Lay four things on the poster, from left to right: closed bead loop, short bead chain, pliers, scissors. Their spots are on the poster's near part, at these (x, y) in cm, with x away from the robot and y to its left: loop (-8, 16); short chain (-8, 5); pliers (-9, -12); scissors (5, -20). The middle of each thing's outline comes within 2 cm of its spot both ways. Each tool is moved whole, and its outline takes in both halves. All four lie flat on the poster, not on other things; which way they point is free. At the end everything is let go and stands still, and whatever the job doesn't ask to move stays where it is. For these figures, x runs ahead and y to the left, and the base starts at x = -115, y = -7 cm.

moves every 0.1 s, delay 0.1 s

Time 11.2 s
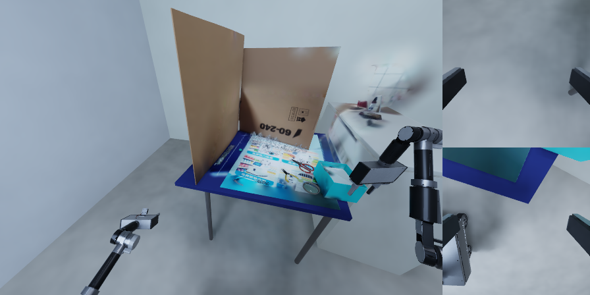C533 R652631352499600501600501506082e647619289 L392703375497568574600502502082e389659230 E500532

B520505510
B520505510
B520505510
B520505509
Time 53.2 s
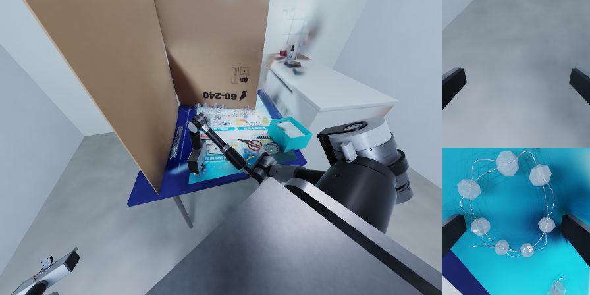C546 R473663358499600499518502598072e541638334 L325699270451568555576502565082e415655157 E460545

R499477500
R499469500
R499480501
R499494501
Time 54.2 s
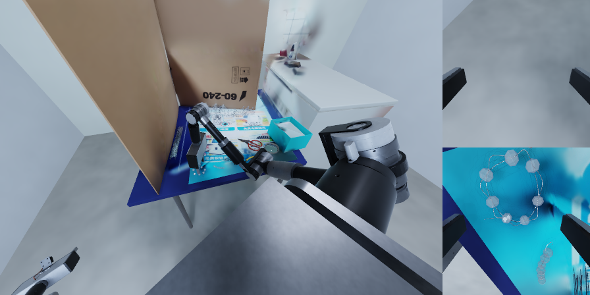C546 R474651358501600499518501598072e536634338 L325699270451568555576502565082e415655157 E460545

R499459501
R498475501
R498493501
hold
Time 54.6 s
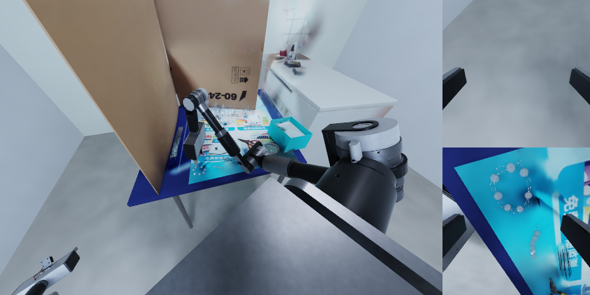C546 R473638359499600499518501598072e531628342 L325699270451568555576502565082e415655157 E460545

hold
hold
hold
hold
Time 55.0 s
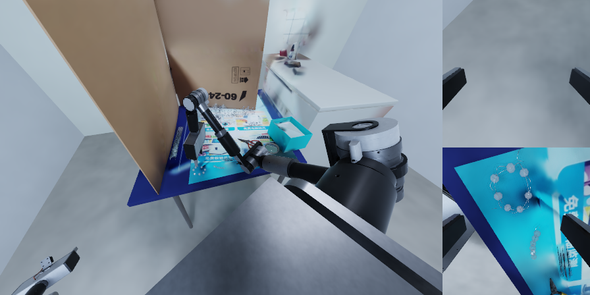C546 R473638359499600499518501598072e531628342 L325699270451568555576502565082e415655157 E460545

hold
hold
hold
hold
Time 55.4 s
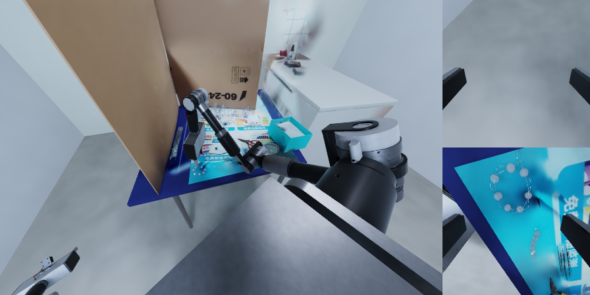C546 R473638359499600499518501598072e531628342 L325699270451568555576502565082e415655157 E460545

hold
hold
hold
hold
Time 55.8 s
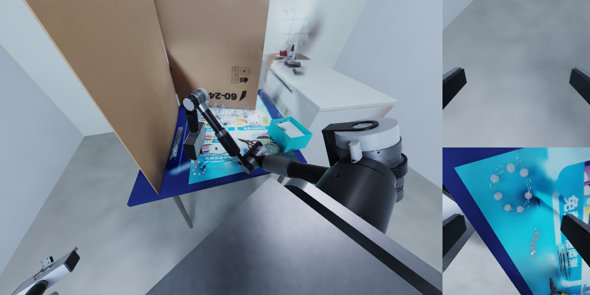C546 R473638359499600499518501598072e531628342 L325699270451568555576502565082e415655157 E460545

done
